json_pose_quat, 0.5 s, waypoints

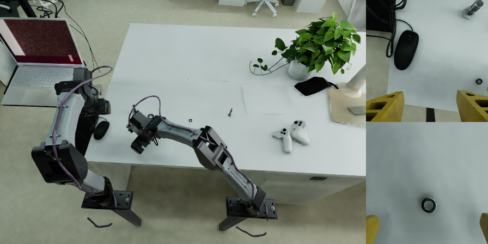R 280 194 45, 20 37 -91, 88 -48 0, 94. L 314 363 224, 32 6 -94, 17 -99 0, 50. Camera -186 -18 935, 55 2 -83, 5 -100 1
{"right": {"position": [0.280, 0.194, 0.045], "rotation": [0.112, -0.840, -0.498, -0.185], "gripper": 0.094}, "left": {"position": [0.314, 0.363, 0.224], "rotation": [0.015, -0.983, -0.083, -0.166], "gripper": 0.050}}

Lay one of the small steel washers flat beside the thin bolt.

{"right": {"position": [0.284, 0.193, 0.038], "rotation": [0.106, -0.842, -0.495, -0.185]}, "left": {"position": [0.313, 0.363, 0.224], "rotation": [0.014, -0.983, -0.080, -0.166], "gripper": 0.051}}
